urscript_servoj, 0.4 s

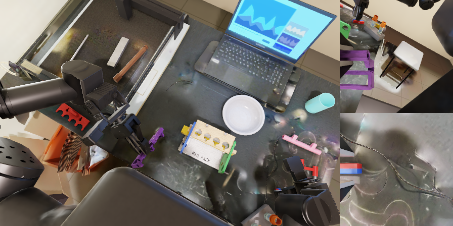R joints 5 -37 15 -103 47 67 79, 314 -396 42, 0 -1 -100, 68 -73 0, 37. L joints -8 63 -42 -106 -11 -58 -47, 187 126 217, -33 -81 -49, -42 59 -69, 15. Camera 166 16 899, 24 13 -96, 49 -87 0
servoj([0.0840, -0.6417, 0.2645, -1.7938, 0.8132, 1.1643, 1.3823]) # right
rq_move(167) # right
servoj([-0.1454, 1.1043, -0.7271, -1.8485, -0.1851, -1.0166, -0.8136]) # left
rq_move(219) # left

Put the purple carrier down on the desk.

rq_move(165) # right
servoj([-0.3790, 1.0629, -0.7640, -1.9520, -0.4936, -0.9632, -1.1388]) # left
rq_move(255) # left
